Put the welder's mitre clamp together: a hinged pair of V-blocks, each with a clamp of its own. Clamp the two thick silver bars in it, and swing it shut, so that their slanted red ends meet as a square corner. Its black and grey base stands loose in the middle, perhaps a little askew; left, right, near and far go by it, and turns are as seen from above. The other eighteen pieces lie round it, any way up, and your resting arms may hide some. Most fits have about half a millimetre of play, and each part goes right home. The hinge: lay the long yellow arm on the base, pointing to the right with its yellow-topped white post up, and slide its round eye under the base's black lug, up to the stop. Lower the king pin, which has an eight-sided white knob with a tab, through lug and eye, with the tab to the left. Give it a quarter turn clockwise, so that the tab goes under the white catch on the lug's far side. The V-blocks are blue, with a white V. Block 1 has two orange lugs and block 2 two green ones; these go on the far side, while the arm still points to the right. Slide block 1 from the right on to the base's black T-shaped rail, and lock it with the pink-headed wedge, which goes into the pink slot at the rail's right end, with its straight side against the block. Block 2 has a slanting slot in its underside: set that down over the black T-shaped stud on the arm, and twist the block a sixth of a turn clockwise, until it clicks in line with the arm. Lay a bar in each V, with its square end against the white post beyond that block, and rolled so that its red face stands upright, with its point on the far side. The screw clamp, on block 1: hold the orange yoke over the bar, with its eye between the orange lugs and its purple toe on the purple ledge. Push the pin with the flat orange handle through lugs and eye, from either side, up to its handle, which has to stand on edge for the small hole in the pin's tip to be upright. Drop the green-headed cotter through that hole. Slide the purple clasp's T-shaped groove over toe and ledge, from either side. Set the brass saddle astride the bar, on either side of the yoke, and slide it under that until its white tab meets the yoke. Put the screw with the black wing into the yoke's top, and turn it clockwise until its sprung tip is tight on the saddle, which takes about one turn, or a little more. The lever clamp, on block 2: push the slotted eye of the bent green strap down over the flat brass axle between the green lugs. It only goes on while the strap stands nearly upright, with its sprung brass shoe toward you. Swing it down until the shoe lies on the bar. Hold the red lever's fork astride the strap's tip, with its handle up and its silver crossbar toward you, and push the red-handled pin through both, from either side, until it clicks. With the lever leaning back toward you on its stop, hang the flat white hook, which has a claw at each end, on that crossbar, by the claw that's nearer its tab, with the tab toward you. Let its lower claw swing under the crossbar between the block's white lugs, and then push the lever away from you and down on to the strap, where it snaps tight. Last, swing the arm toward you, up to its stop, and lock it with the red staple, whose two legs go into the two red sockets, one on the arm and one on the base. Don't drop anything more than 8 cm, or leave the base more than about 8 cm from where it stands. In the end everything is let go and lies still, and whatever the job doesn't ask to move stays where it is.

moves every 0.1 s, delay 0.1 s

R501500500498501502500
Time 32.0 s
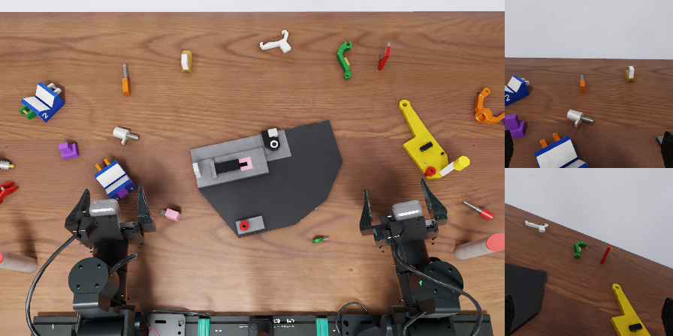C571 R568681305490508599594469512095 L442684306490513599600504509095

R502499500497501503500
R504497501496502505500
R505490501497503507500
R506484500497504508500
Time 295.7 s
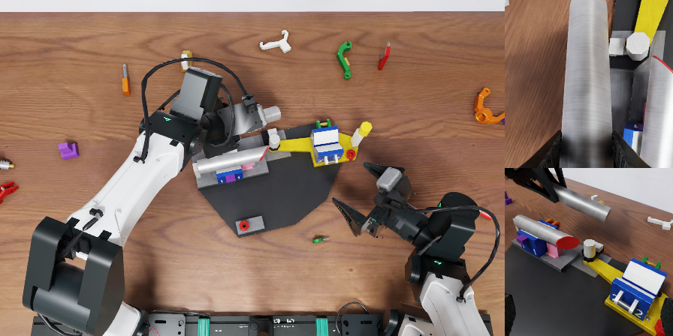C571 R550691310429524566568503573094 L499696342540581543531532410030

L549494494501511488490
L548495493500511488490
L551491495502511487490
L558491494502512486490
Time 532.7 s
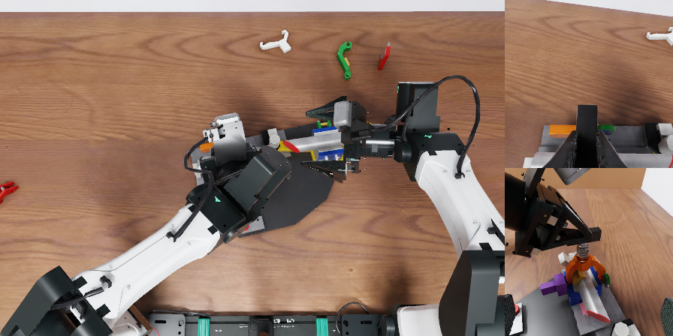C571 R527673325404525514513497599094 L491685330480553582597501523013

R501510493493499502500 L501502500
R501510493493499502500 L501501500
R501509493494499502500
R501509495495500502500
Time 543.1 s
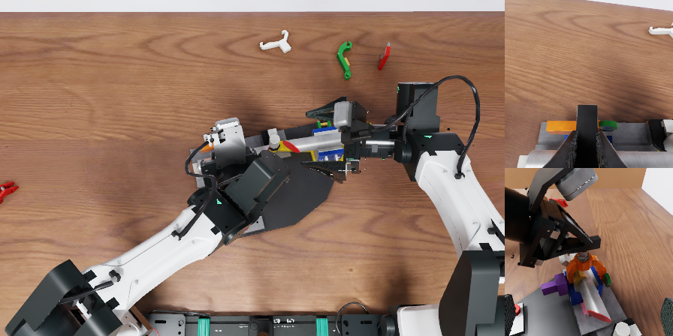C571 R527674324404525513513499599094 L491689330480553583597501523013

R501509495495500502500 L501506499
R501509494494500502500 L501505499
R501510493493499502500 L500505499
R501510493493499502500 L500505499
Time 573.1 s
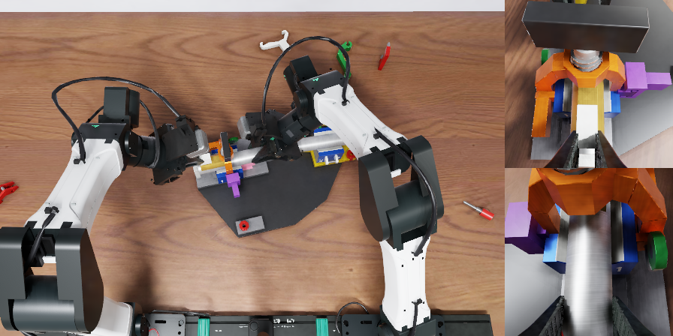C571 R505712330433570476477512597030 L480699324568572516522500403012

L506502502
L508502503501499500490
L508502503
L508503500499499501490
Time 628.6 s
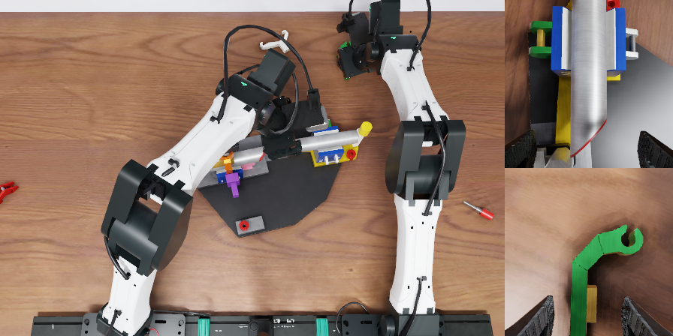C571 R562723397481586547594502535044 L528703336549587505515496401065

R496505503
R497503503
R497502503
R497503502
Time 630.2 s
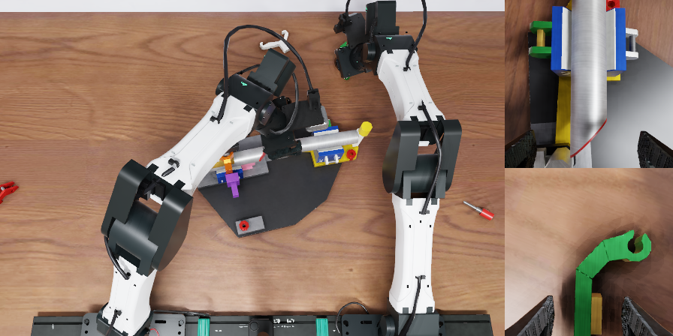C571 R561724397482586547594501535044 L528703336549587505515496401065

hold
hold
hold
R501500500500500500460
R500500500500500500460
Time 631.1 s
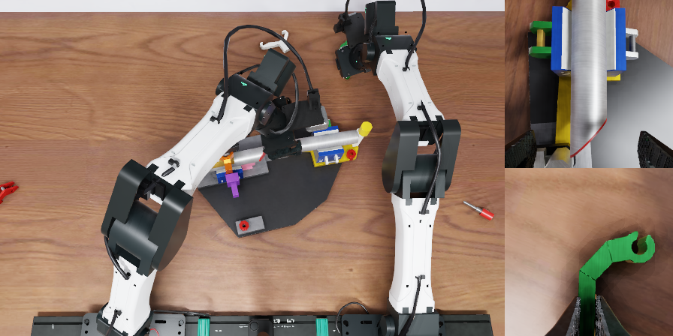C571 R561724398482586547594501535011 L528703336549587505515496401065

R502494497 L497493500
R502487493 L494486500500500499500
R503473490 L489474500502500498500
R503459487499501501490 L486461501504500497500
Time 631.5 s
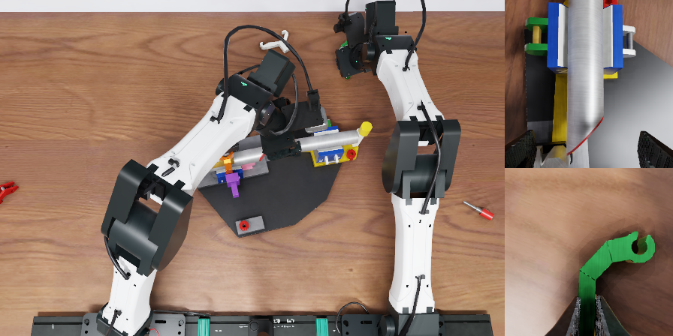C571 R561724398482587547594501535011 L527703335548588502515494401065

R494449483498505507490 L481441502509500496500
R485440483500509514490 L477422504513499493500
R486443490503507513490 L483430507514499493500
R482446488501507514490 L485435505514500493500
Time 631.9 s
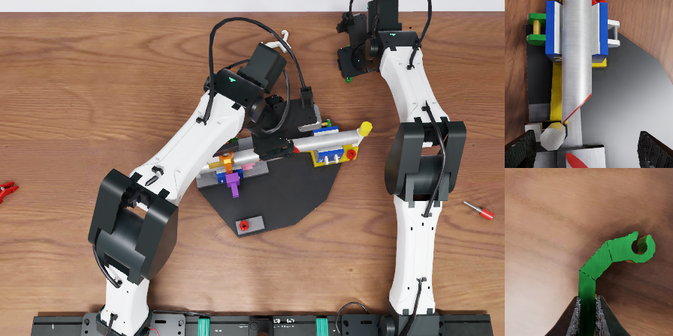C571 R560717393480588543596508527011 L522691333550586506515498401065

R479453485499506515490 L484442501512500495500
R477457481497507516490 L481439499513499495500
R482461485499505513490 L485446502512499495500
R483458484499505513490 L484444499513499495493
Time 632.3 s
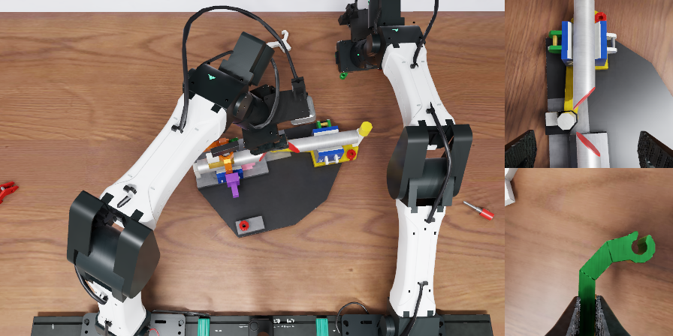C571 R555712390474587542596520519011 L519680332553584512515505401065

R483456481498506515490 L482445496513499495493
R481455477496507516490 L479439494515499495500
R480452476496507517490 L476436490516498495489
R479451476496507517490 L476439487516498495489
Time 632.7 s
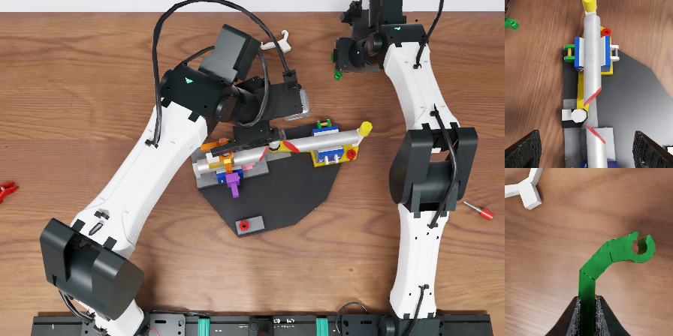C571 R552706386467586539594531510011 L516667331557580521515515402054

R480452475495507517490 L475444486515498496495
R479450470493509519490 L473448483514497497490
R477448466491510521490 L472450482514497497490
R476446463489511523490 L474457483513497497490
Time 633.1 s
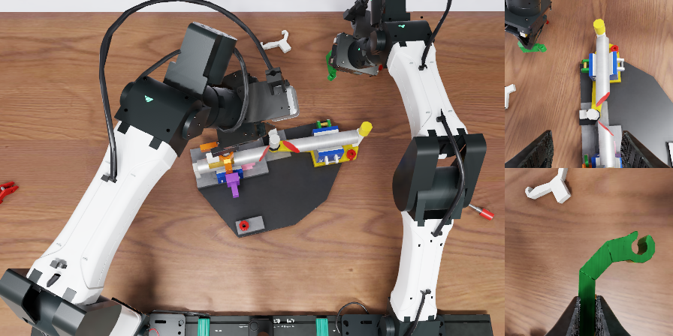C571 R547698379459584535589545496011 L511651326561572531517527405040

R475444462489511523490 L477465486511497498494
R475446461488511523490 L482479491507497500500
R475447459487511523490 L486488496505497501500
R474449458486511522490 L488493498503497501500
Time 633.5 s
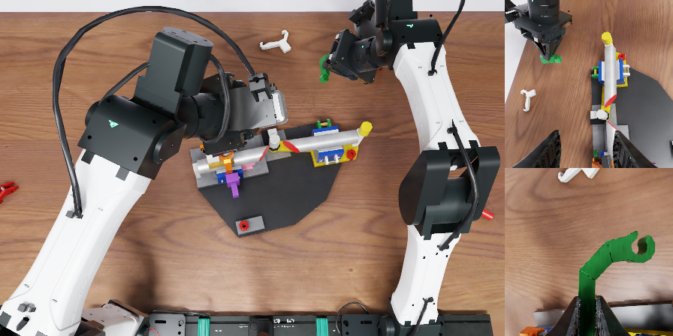C571 R541688370448580531578559478011 L508644323563568537518533407034

R474450458485511522490 L488493499503497501500
R474452457484510522490 L488491499503497501500
R474453456483510522490 L488491499503497501500
R474456455483510521490 L488491499504497501500
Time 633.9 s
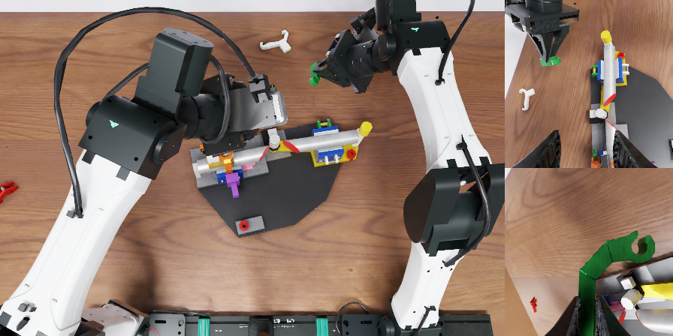C571 R534678361438574525562566457011 L508645323563569537518533407034

R474457455482510521490 L488490499504497501500
R473458454481509520490 L488491499503497501500
R472459454480509520490 L488490499503497501500
R472463453479508519490 L488490499504497501500
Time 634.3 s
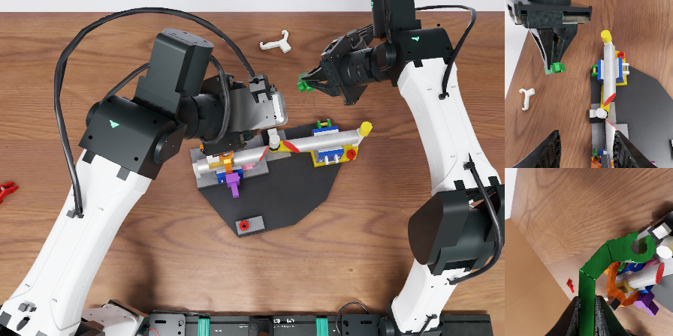C571 R526670351429568520545565439011 L508645323563569536518533407034

R472466454479508518490 L489490499504497500500
R480471464485506515490 L489490499504497500500
R482474468487505513490 L489489499504497500500
R484476469488504512490 L489488499504498500500
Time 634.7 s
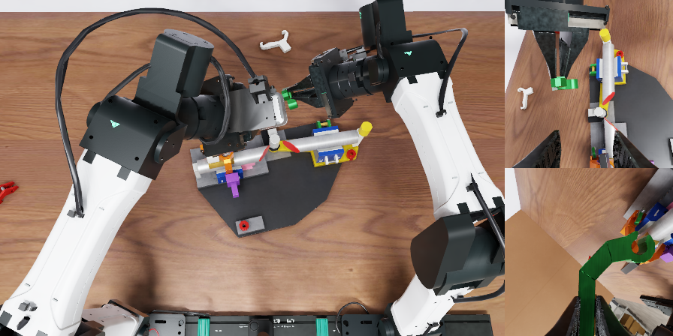C571 R519665343423562515532558425011 L508645323563569536518532407034

R484478468488503511490 L489488499504498500500
R488479473491501509490 L489488499504497500500
R491480475493501508490 L489487499504497500500
R492481477495500508490 L489488499504497500500
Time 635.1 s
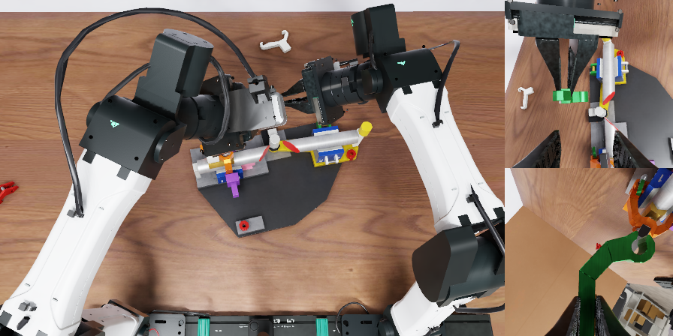C571 R515663338420559512525551418011 L508645323562569536518532407034

R492482476495500508490 L490487499504498500500
R492481477496499507490 L490487499504498500500
R495482479497499506490 L490487499504498500500
R495483479497499506490 L490487499504497500500
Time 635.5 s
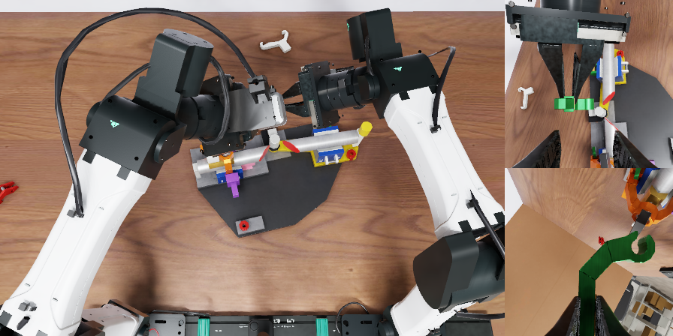C571 R513662336418557510522547414011 L508645323562569536518532407034

R495483478497499506490 L490487499504497500500
R494483478497499507490 L491487499504498500500
R495483480499498506490 L491488499504498500500
R497484482500498505490 L492488499504498500500
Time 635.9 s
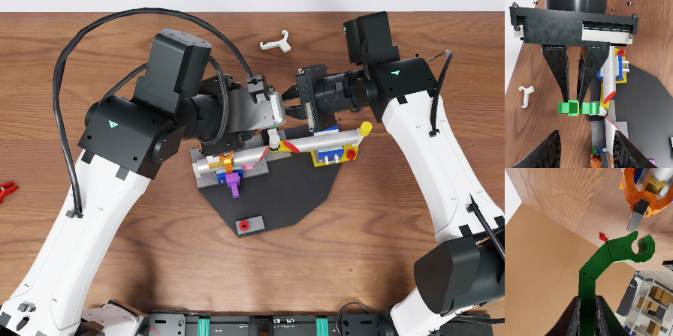C571 R512662334418556509520544413012 L507645323562569537518533407034

R498485484501498505490 L492488499504498500500
R499485484501498504490 L492488498504498500500
R499485484501498504490 L492488498504498500500
R499484484501497504490 L492488499504498500500
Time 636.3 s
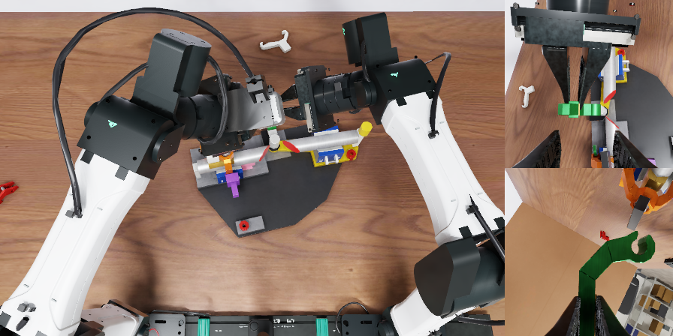C571 R511662334417555509519543412012 L507645323562569537518533407034

R500484484501497504490 L493488499504498500500
R500484485502497504490 L493489499504498500500
R500484486502498504490 L492489499504498500500
R500484485502497504490 L493489499504498500500
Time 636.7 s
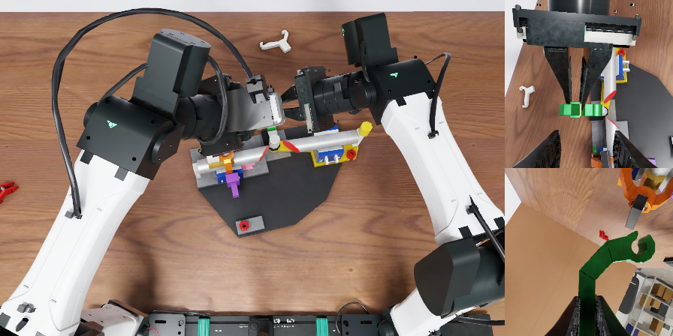C571 R511662334417556509519543412012 L507645323562569537518533407034

R500484485502497504490 L493489499504498500500
R500484486502497504490 L493489499504498500500
R500484486502498504490 L492489499504498500500
R500483486502497504490 L492489499504498500500
R500484486502497504490 L494490499503498500500
R499483486503497504490 L495493500
R499483487503498505490 L495494500
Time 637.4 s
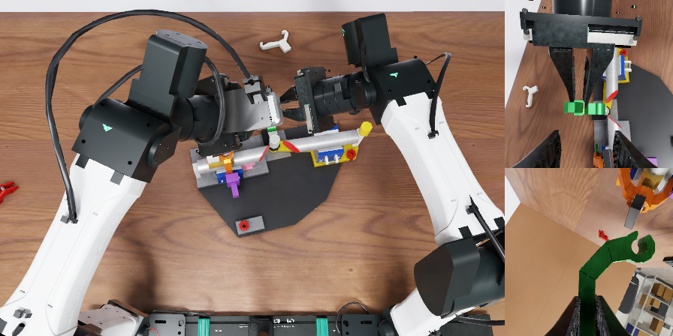C571 R511662334417556508519542411012 L506644322562569538519534408034

R499483487503498505490 L495493500
R500484485502497504490 L496493500
R500485484501497504490 L496493500
R500485484502497504490 L496493500
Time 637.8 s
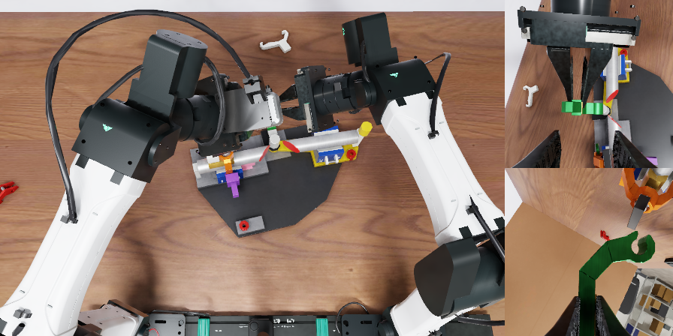C571 R511662334417556509519543412012 L506644323562569538519534408034

R500484485502497504490 L496493500
R500484485502497504490 L496493500
R500484485502497504490 L496493500
R500484485502497504490 L497493500
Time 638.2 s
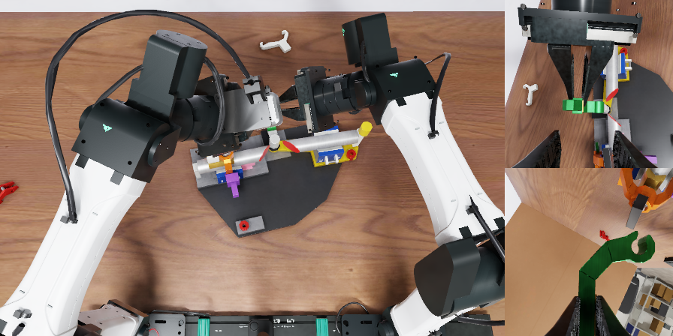C571 R511662334417555509519543412012 L505644323561569539519534408034

R500489490502498503490 L498493500
R500492493501499502490 L499495500
R500495495 L499496500
R500495496501499501490 L499496500
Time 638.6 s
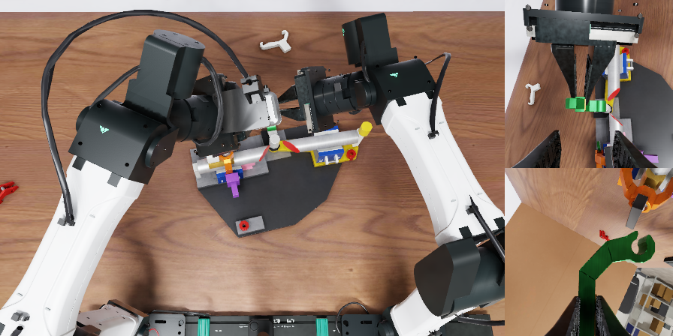C571 R511662334417555509519543412012 L505643322561569539520535408034

R500495495 L499496500
R500494494 L499496500
R500493493 L499496500
R500492492501499502490 L499496500
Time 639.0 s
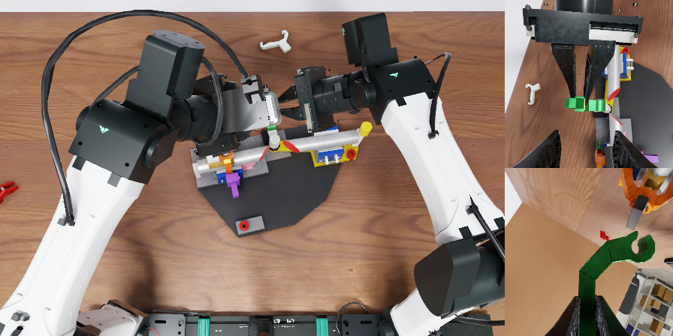C571 R511662334417556509519543412012 L505643322561569539520535408034

R500491491501498503490 L499496500
R500491491501498503490 L500497500
R500490490501498503490
R500489489501498503490
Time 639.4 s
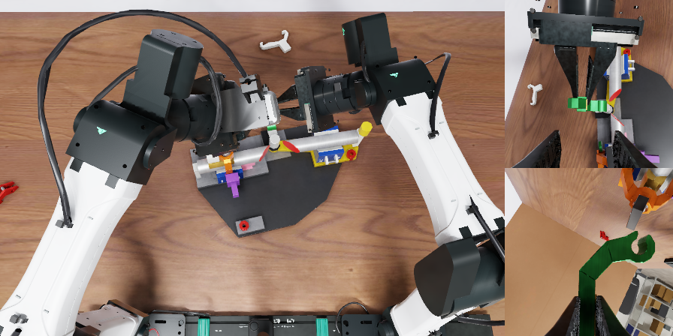C571 R511662334417556509519543412012 L505642323561568540520536409034

R500489489501498503490
R500488488501498503490
R500487488501498504490
R500486487501498504490
R499486486502497504490
R499485486502497504490
R500484485502497504490
R500484485502497504490
R499484485502497504490
R499484485502497504490
R500484485502497504490
R500484485502497504490
R500484485502497504490
R499484485502497504490
R499484485502497504490
R500486487502497504490
R500490488501498503490
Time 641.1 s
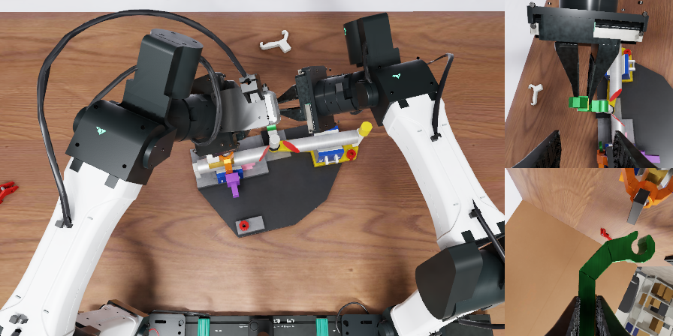C571 R511660333417554509519544412012 L505642323561568540520536409034

R500492489501498503490
R500492489501498503490
R500492490501498503490
R500491490501498502490
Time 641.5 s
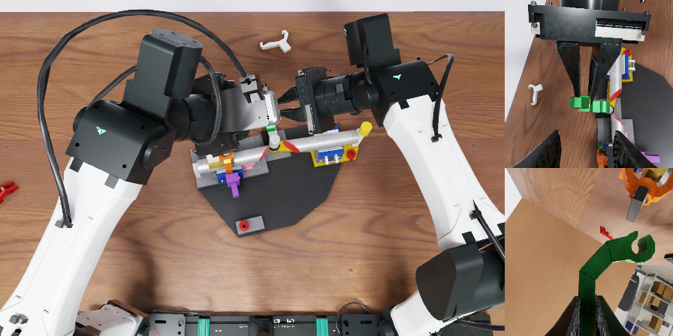C571 R511660333416554509519543412012 L505642323561568540520536409034

R500491491501498502490
R500491491502498502490
R500491492502498502490
R500491492502498502490
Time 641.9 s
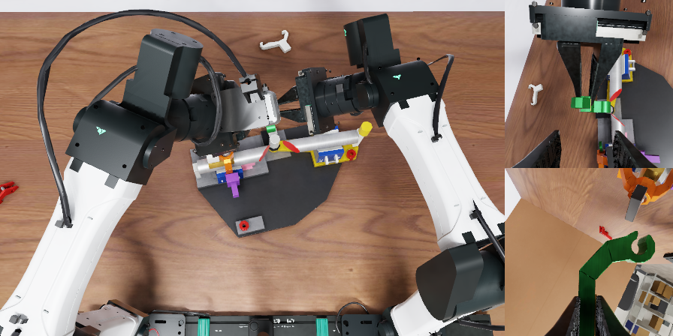C571 R511660332416554508519543412012 L505642323561568540520536409034

R500491492502498503490
R500491492502498502490
R500491491502498502490
R500491492502498502490
R500491492502498502490
R500491492502498502490
R500491492502498502490
R500491492502498502490
R500493494
R500498498501500501490
R500501499
R500503499
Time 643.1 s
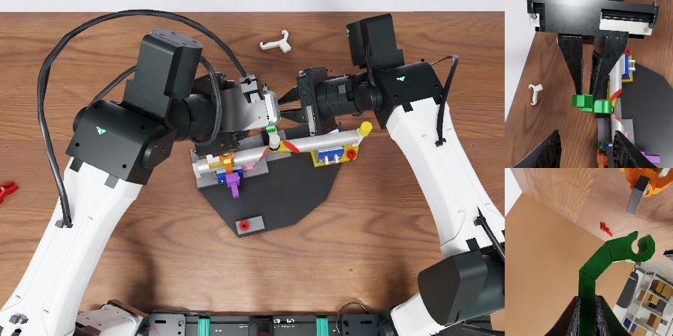C571 R511658331416553508519545413012 L505642323561568540520536409034

R500502498
R500501498500500500490
R500500497
R500499497
R500500498
R500501498
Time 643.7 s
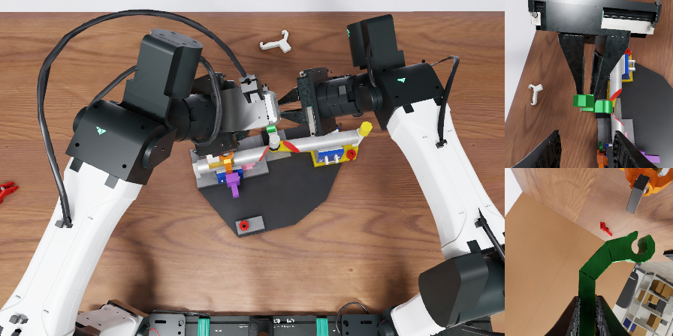C571 R511657331415553509519545413012 L505642323561568540520536409034

R500502498
R500502498
R500502498
R500502498
R500502498
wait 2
